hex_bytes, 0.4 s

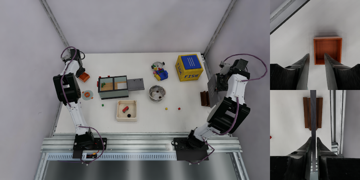R 494 797 474, 8 90 44, 99 -2 -13, 7. L -441 897 671, -46 82 35, 58 -2 81, 28. Camera 966, -2 86 51, 100 2 0

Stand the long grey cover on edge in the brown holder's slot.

8037FE800800800800FFF800800800800800800AF0
